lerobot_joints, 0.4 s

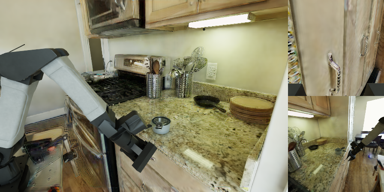R joints -18 117 58 1 -17 65, 424 -48 -55, 56 11 -82, -80 -16 -58, 29. Camera 222 -498 361, 45 83 -33, 87 -48 -3
{"j1.pos": -18.1, "j2.pos": 117.0, "j3.pos": 57.6, "j4.pos": 0.9, "j5.pos": -16.6, "j6.pos": 65.4, "grip.pos": 39}

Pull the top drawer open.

{"j1.pos": -17.7, "j2.pos": 117.8, "j3.pos": 57.9, "j4.pos": 0.9, "j5.pos": -16.6, "j6.pos": 65.7, "grip.pos": 39}
